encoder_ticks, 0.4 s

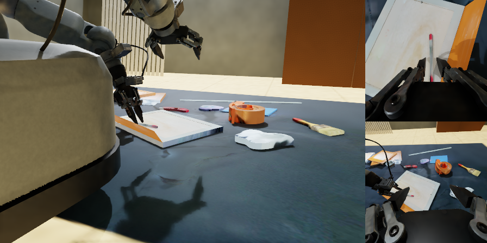R joints -115 73 29 123 12 -14 4, 298 -224 236, 80 9 -59, 11 -99 0, 101. L joints 44 -71 23 -69 19 17 51, 342 -44 32, -4 -50 -86, -100 7 0, 28. Camera -383 -567 265, 86 43 -26, 44 -90 0
744,2873,2378,3448,2188,1885,2090,101,2549,1242,2313,1261,2260,2236,2630,28

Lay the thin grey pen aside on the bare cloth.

744,2873,2378,3448,2188,1885,2090,101,2548,1233,2315,1286,2261,2220,2620,27
